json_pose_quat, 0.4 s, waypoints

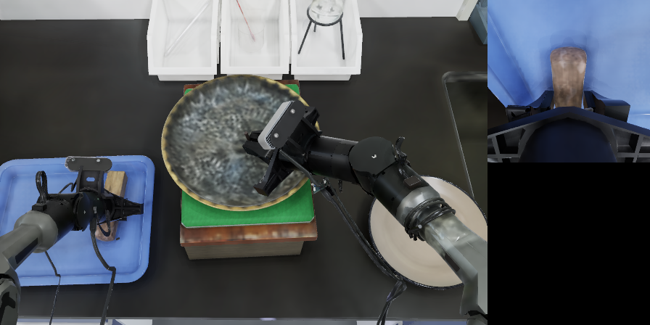R 393 -7 215, 47 72 -50, -85 52 -5, 5. L 366 280 27, 44 -2 -90, 5 100 0, 40. Camera -1 -1 869, 48 2 -88, 0 -100 -2
{"right": {"position": [0.393, -0.007, 0.215], "rotation": [0.447, -0.434, 0.749, 0.225], "gripper": 0.005}, "left": {"position": [0.366, 0.280, 0.027], "rotation": [0.228, 0.025, 0.973, -0.005], "gripper": 0.040}}

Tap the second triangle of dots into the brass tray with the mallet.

{"right": {"rotation": [0.450, -0.433, 0.748, 0.226], "gripper": 0.000}, "left": {"position": [0.364, 0.282, 0.024], "rotation": [0.225, 0.027, 0.974, -0.002], "gripper": 0.066}}
